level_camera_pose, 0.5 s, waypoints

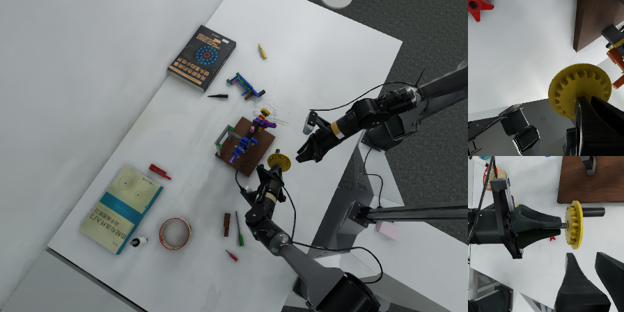R 208 721 194, -57 77 -29, 35 55 76, 27. L 137 763 157, 34 56 76, -56 -53 64, 10. Camera 876, 0 97 26, 100 0 0
R552680299443577471535555576027 L534691289534556576444447564010

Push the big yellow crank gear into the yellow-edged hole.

R545690295442576471534555576026 L534691289534556576444448564000
